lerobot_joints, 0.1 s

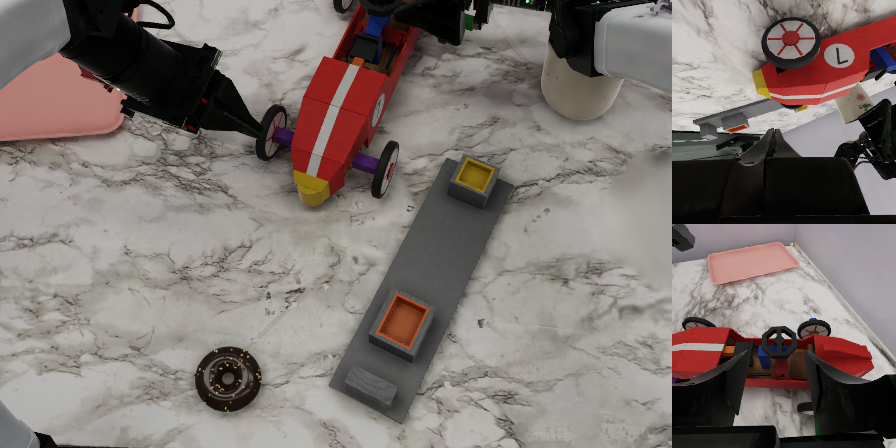R joints 14 136 95 31 -60 -10, 544 -37 133, 29 95 -9, 96 -29 0, 62. L joints -12 109 86 -56 25 -75, 365 136 130, 10 -45 -89, 87 -39 30, 0. Camera 1 -1 697, 41 6 -91, 4 -100 -5
{"right_j1.pos": 14.1, "right_j2.pos": 136.2, "right_j3.pos": 95.1, "right_j4.pos": 30.7, "right_j5.pos": -60.5, "right_j6.pos": -9.7, "right_grip.pos": 71, "left_j1.pos": -11.8, "left_j2.pos": 109.0, "left_j3.pos": 86.2, "left_j4.pos": -55.7, "left_j5.pos": 24.9, "left_j6.pos": -75.3, "left_grip.pos": 0}

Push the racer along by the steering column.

{"right_j1.pos": 14.1, "right_j2.pos": 136.2, "right_j3.pos": 95.1, "right_j4.pos": 30.7, "right_j5.pos": -60.5, "right_j6.pos": -9.7, "right_grip.pos": 72, "left_j1.pos": -11.8, "left_j2.pos": 109.2, "left_j3.pos": 86.4, "left_j4.pos": -56.7, "left_j5.pos": 24.8, "left_j6.pos": -75.0, "left_grip.pos": 0}
